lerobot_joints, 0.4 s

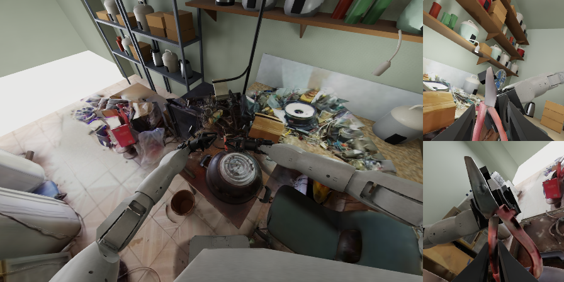R joints -46 -45 77 83 -91 -8 44, 575 -20 255, 15 99 -3, 72 -13 -68, 11. L joints 23 25 -38 -66 70 -6 74, 602 43 284, 12 -87 48, -94 5 34, 36. Torso joints -128. Base. Head 0 54. Camera 159 62 837, 59 0 -80, 0 -100 -1
{"right_j1.pos": -45.9, "right_j2.pos": -45.3, "right_j3.pos": 77.5, "right_j4.pos": 83.5, "right_j5.pos": -91.1, "right_j6.pos": -8.2, "right_j7.pos": 44.1, "right_grip.pos": 12, "left_j1.pos": 23.4, "left_j2.pos": 25.2, "left_j3.pos": -37.9, "left_j4.pos": -66.2, "left_j5.pos": 69.5, "left_j6.pos": -5.7, "left_j7.pos": 74.3, "left_grip.pos": 40, "t1.pos": -128.0, "forward.pos": 0.0, "left.pos": 0.0, "turn_left.pos": 0.0, "pan.pos": 0.0, "tilt.pos": 53.9}

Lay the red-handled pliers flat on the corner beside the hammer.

{"right_j1.pos": -45.9, "right_j2.pos": -45.3, "right_j3.pos": 77.3, "right_j4.pos": 83.7, "right_j5.pos": -91.3, "right_j6.pos": -8.0, "right_j7.pos": 44.2, "right_grip.pos": 0, "left_j1.pos": 23.4, "left_j2.pos": 25.2, "left_j3.pos": -38.0, "left_j4.pos": -66.2, "left_j5.pos": 69.5, "left_j6.pos": -5.6, "left_j7.pos": 74.2, "left_grip.pos": 42, "t1.pos": -128.0, "forward.pos": 0.0, "left.pos": 0.0, "turn_left.pos": 0.0, "pan.pos": 0.0, "tilt.pos": 53.8}
